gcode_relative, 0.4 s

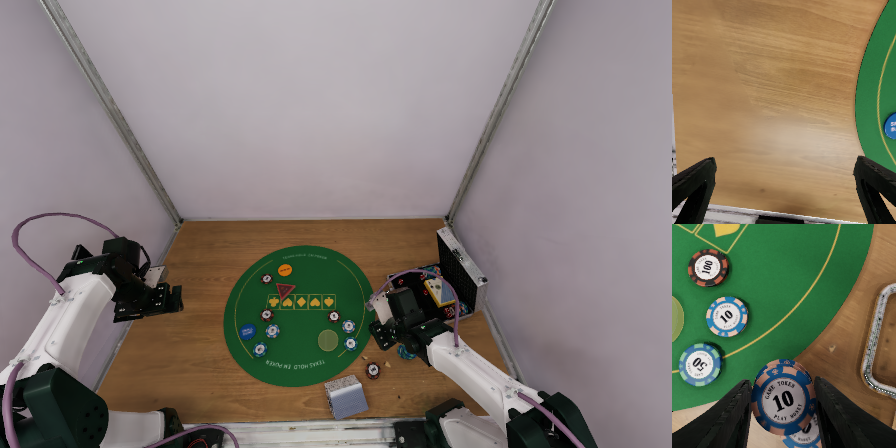R 251 -191 63, 45 29 -85, 51 -86 -2, 39. L 267 384 159, 16 3 -99, 17 -99 0, 88. Camera -64 -50 817, 69 -3 -72, -3 -100 1

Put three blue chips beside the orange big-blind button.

T1 G91 G1 X34.0 Y31.3 Z-2.7 A0.1 B0.0 C0.6 S35.7
